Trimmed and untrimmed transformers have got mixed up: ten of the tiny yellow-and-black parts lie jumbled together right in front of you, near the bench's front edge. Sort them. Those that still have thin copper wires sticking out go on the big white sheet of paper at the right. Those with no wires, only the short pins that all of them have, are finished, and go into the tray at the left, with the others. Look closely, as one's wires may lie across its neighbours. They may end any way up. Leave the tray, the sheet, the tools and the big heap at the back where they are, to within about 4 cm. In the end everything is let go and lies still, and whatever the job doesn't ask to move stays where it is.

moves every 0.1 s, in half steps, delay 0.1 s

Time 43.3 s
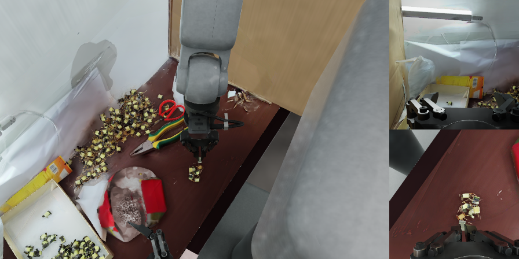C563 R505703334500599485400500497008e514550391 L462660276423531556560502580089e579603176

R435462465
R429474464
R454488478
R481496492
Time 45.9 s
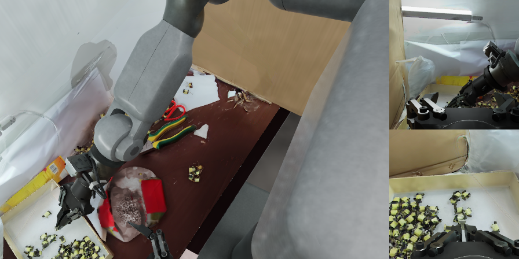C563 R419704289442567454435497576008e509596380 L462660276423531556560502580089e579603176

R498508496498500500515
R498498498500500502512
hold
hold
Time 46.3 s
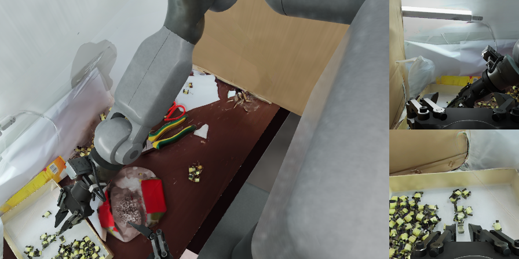C563 R418705288442567454435497576022e509598379 L462660276423531556560502580089e579603176

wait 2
R509478507
R519454514
R541426534507502491507
R559410545511502483507
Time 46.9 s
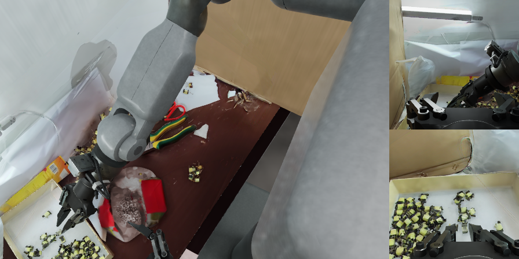C563 R423701289444569454435498576023e511594383 L462660276423531556560502580089e579603176

R580406549516502481505
R598420558520502480500
R618446558520502476500
R619464560520502476500
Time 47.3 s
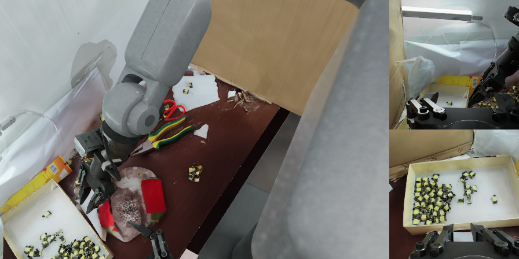C563 R442686299456582464436499577029e515578394 L462660276423531556560502580089e579603176

R623488560520502478500
R623504564520502478500e511418513
R627520567518502477500e502416502
R618524572522502482500
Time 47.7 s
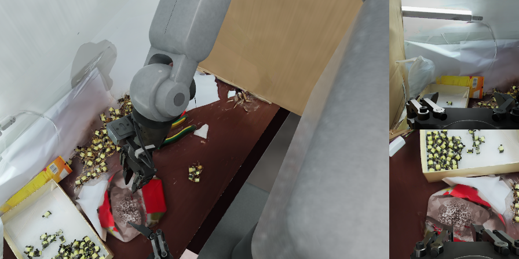C563 R467685310471593477438500578029e520567399 L462660276423531556560502580089e579603176

R623536568520502480496
R625544565516502477500e497464494
R615546562516504479500e483464483
R605544561517502483500
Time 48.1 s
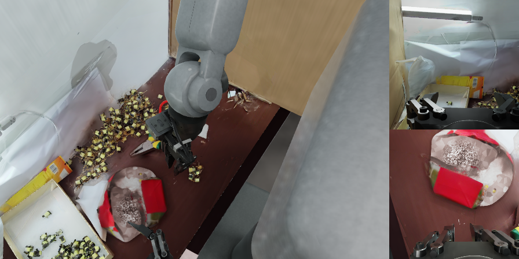C563 R491693323484598489439499580026e521560399 L462660276423531556560502580089e579603176

R581540541513502487500
R564536525509502487500e474500478
R531520511505500492500e474492476
R507506507
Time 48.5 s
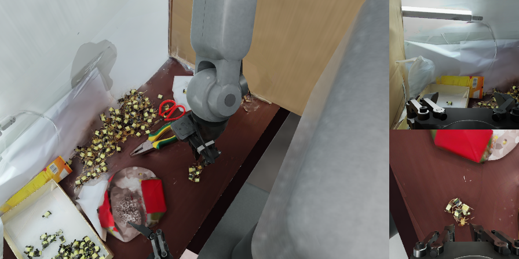C563 R506700330493600497441498580025e518559397 L462660276423531556560502580089e579603176

R494500503
R496500504
R496500504
R496500502
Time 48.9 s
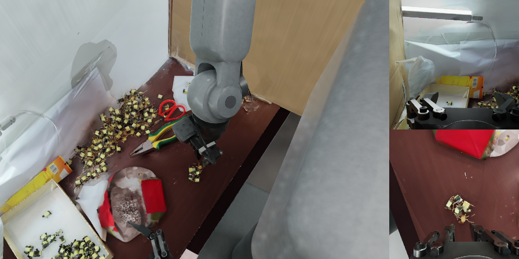C563 R507701331494600498440498580025e516558395 L462660276423531556560502580089e579603176

hold
hold
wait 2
R500508500
R500518500
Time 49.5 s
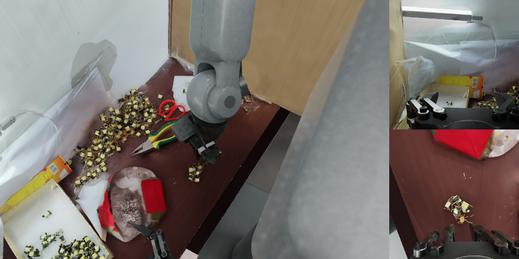C563 R506701331493600498440498580025e516559395 L462660276423531556560502580089e579603176

R502530500
R504538498e479522482
R504538498e479522482
R504534498
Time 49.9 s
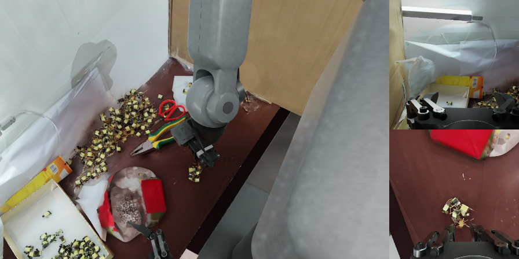C563 R506706331493600498440498580025e514562393 L462660276423531556560502580089e579603176

R504524498
R504516498
R504508498500500500481
R504504498500500500481
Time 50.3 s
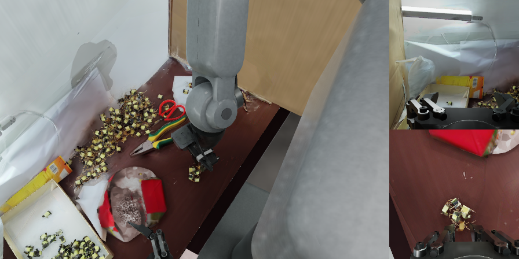C563 R505710331493600498440497580022e512565392 L462660276423531556560502580089e579603176

R504502498500500500488
R504502498
R504502498
R504500498
R504490498
R504482498
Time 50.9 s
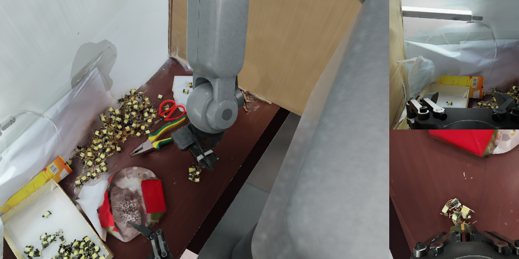C563 R506710331493600498440497580008e513564392 L462660276423531556560502580089e579603176

R497460508
R493444513
R487440535
R486446553
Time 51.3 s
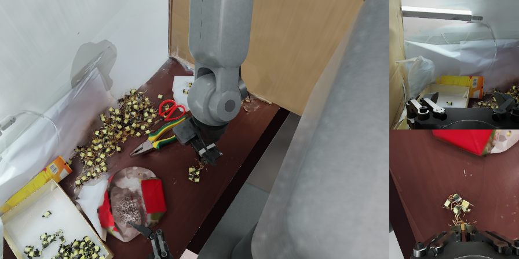C563 R507703332494600498440498580008e515558394 L462660276423531556560502580089e579603176

R486462575e539424515
R485474579e533430509
R487486557
R488492525
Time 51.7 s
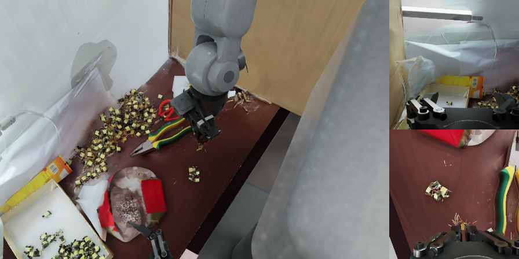C563 R506697344494600497440498580008e522546397 L462660276423531556560502580089e579603176

R494496505
R496498504
R498498502
R496498502
R496498502
hold
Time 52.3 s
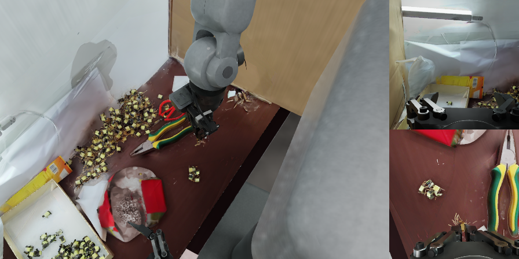C563 R505696346493600498440498580008e523544397 L462660276423531556560502580089e579603176

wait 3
R500500530502494500500
R499502560502486500500
R499506604506480500500
R501508629506474499500e520456498
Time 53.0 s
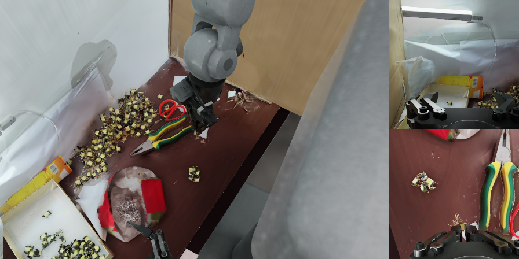C563 R505696353493600498434497575008e525542398 L462660276423531556560502580089e579603176

R502512645508472497500e509460489
R499514652510468495500
R501524639511472491500
R500530626511474491500
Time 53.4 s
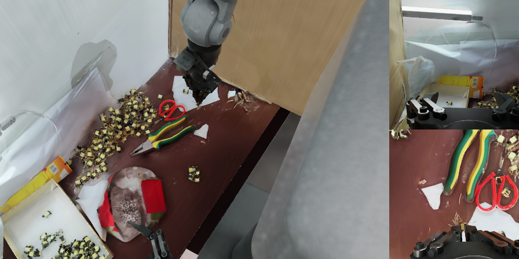C563 R505699379496600500419497558008e528537398 L462660276423531556560502580089e579603176

R500538592507478493500
R506544571505486492500
R507542537502492494500
R506536519e499536512
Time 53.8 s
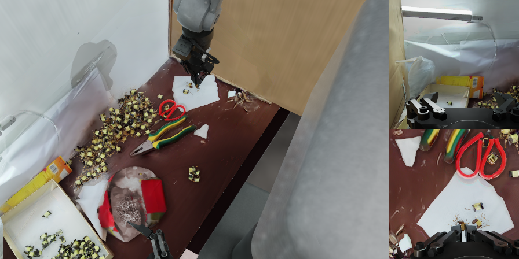C563 R504706397500600504412498547008e524541397 L462660276423531556560502580089e579603176

R506522502500498500515e505522512
R504510498500502500515
R502502496500500500512
R502502496
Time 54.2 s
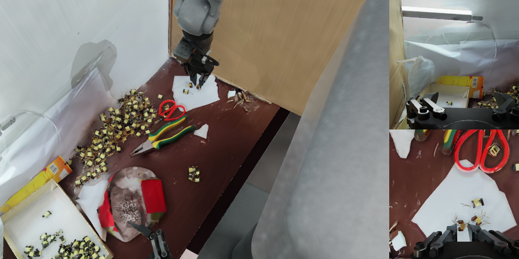C563 R505709398501600505411498546020e524544398 L462660276423531556560502580089e579603176

R502502496
R502502496
hold
R501482486
R500462474
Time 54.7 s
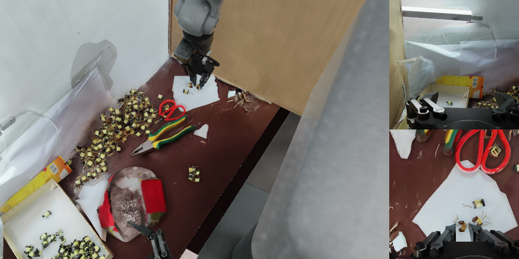C563 R505709397501600505411498546022e524544398 L462660276423531556560502580089e579603176

R495450439498480496511
R492450407499462494511
R490458377499450494508
R491466365496446496500
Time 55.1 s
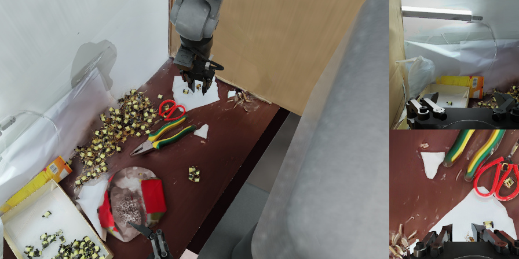C563 R505701384503600504405502531032e521537392 L462660276423531556560502580089e579603176

R494478359492448497500e465490459
R496484359490452499500e474506474
R500496354484460501496
R502504354480464500500
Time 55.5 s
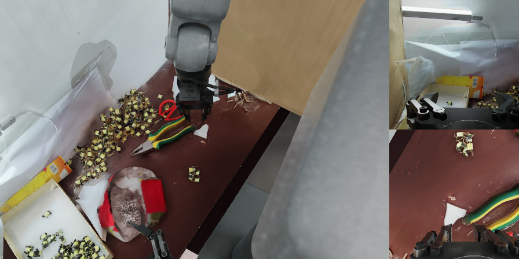C563 R504697357503600500400503496033e514535384 L462660276423531556560502580089e579603176

R503510364478470502500e484544505
R502512374476474504500e492556519
R506516402478484500500
R504520430484488499500
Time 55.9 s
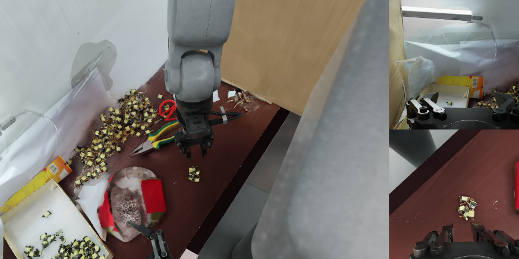C563 R504698331503599485403499475030e510542383 L462660276423531556560502580089e579603176

R499514468494492501500e499532514
R499506490e507520517
hold
hold
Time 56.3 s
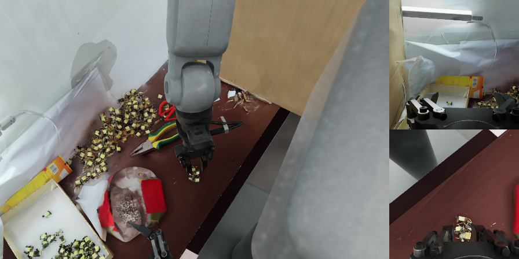C563 R504701325503598481404497471030e509547385 L462660276423531556560502580089e579603176

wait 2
R502508498
R502518496
R500530494e503544516
R500538494e504554518
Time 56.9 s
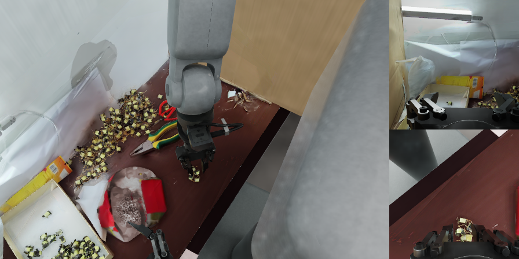C563 R504703325503598481405497470030e509550385 L462660276423531556560502580089e579603176

R503536490
R503532492
R500522496
R500514496e509526513
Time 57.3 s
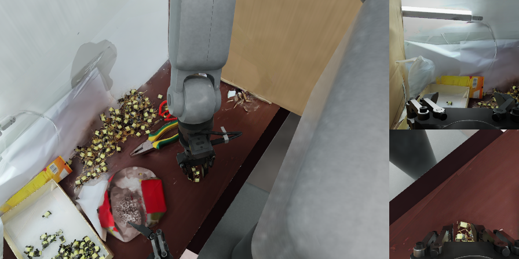C563 R505709323503598481404497471030e509558387 L462660276423531556560502580089e579603176

R498508500500500500478e511520515
R498504498498502500478
R498500502500502500486
R498500500500500500494
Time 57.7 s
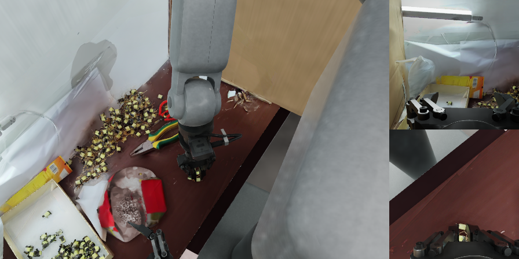C563 R505711323503598481404497471015e510561389 L462660276423531556560502580089e579603176

R498500500500500500494
R498500500500500500494
R498490500
R500480500
R498460506
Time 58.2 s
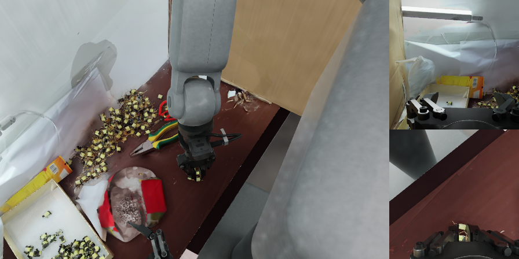C563 R505710323504598481404498471015e510560389 L462660276423531556560502580089e579603176

R497444512
R493442534
R494448554
R492464574
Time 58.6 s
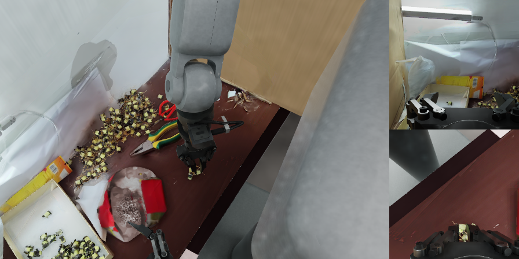C563 R505700327504598480405498470015e514551392 L462660276423531556560502580089e579603176

R491476580
R494488552
R494496524
hold
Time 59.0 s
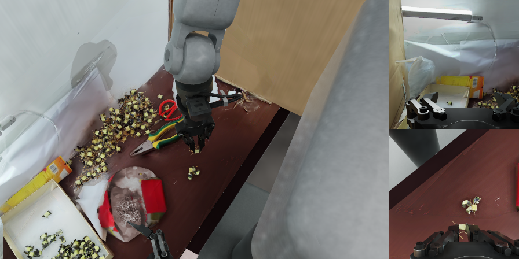C563 R504696338503598481404498471015e521544396 L462660276423531556560502580089e579603176

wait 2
R497498532496494496490
R495498560495490494490
R481500609497486494490
R482502627497478492490
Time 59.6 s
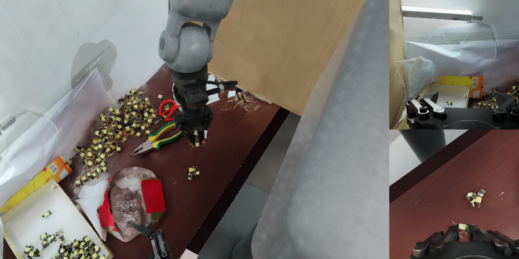C563 R504696345509597477407500464015e524542397 L462660276423531556560502580089e579603176

R476508649504478498490
R478512649508478503490
R487522635510480505490
R488532621513482509490
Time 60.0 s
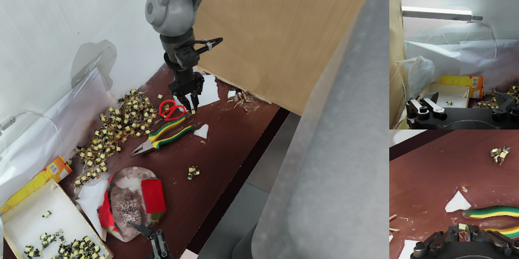C563 R500697372514597480415502448015e527542400 L462660276423531556560502580089e579603176

R497546582511486509490e492522503
R504556552507490507490e484532499
R508550527504494502490
R507540511
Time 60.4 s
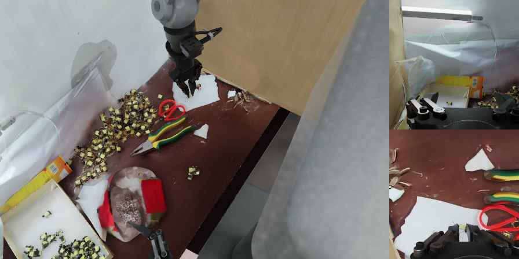C563 R499706387509599488420500440015e527546401 L462660276423531556560502580089e579603176

R502522502500500498515
R500510498500498500515
R496502498500498500512
hold
